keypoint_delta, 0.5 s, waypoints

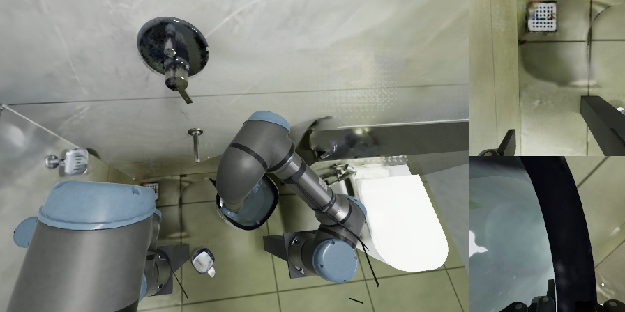R 34 1132 256, 1 100 -1, -79 1 62, 15. L -470 858 -7, 0 100 0, 99 0 10, 87. Camera 1457, 6 94 35, 100 -6 0

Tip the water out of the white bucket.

R521460493467502527495497512 L501500499502501503494499501
